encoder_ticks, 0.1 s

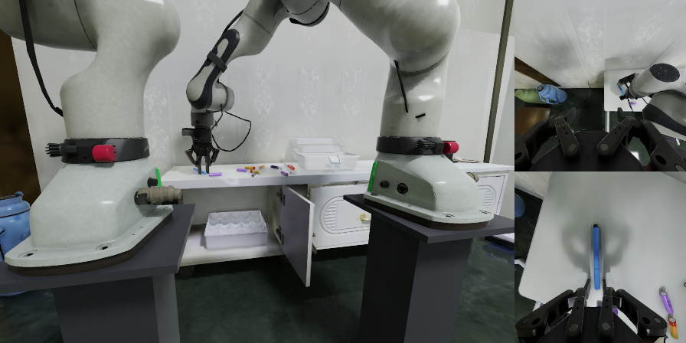R joints 43 40 4 -101 -3 141 24, 452 179 341, 0 0 -100, 42 -91 0, 28. L joints 5 -65 6 -162 2 125 7, 346 364 721, 48 1 -88, 1 -100 0, 88. Camera -405 121 498, 96 -19 -19, -19 -98 0
2533,2508,2097,900,2010,3648,2320,28,2103,1309,2116,203,2076,3471,2128,88

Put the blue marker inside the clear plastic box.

2535,2506,2096,900,2008,3647,2317,25,2103,1309,2116,203,2076,3471,2128,88
